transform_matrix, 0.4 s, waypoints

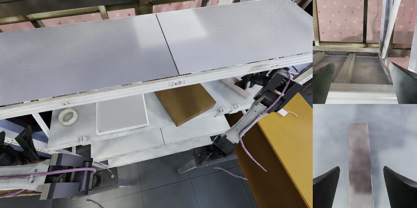R 370 -624 81, 79 43 -44, 46 -89 -4, 71. L 189 477 311, 83 -2 -56, -1 100 -4, 87. Camera -75 22 813, 47 -11 -88, -22 -98 0
right matrix: 0.410 0.457 0.790 0.370 0.167 -0.889 0.427 -0.624 0.897 -0.043 -0.440 0.081; gripper: 0.071
left matrix: -0.562 -0.009 0.827 0.189 -0.040 0.999 -0.016 0.477 -0.826 -0.042 -0.562 0.311; gripper: 0.087

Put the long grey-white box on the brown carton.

right matrix: 0.388 0.498 0.775 0.370 0.220 -0.867 0.447 -0.623 0.895 -0.003 -0.446 0.058; gripper: 0.070
